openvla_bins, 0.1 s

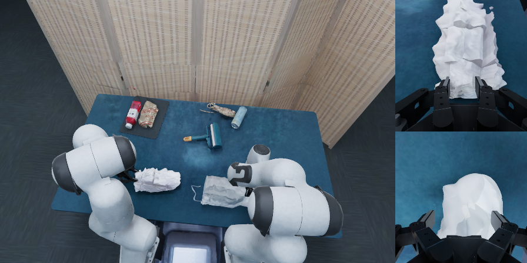R 254 292 1216, -4 66 75, -9 74 -66, 85. L -332 237 1243, 62 47 62, -5 82 -56, 36. Camera 1253, 2 -52 -85

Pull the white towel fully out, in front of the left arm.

120 126 124 128 127 127 255 128 128 128 128 128 128 1
